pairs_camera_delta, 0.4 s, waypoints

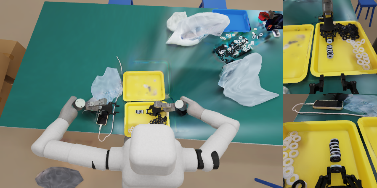R 55 132 1231, -86 21 47, -3 -93 36, 23. L -173 108 1150, 87 15 47, 3 93 -35, 39. Camera 1226, -1 -36 -93

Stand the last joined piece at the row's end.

R: position x=-12 y=+3 z=+8 rotation rx=+0.1 ry=-0.2 rz=-0.3 grip=-7 | L: position x=+1 y=+0 z=+1 rotation rx=-0.1 ry=+0.2 rz=+0.0 grip=+1
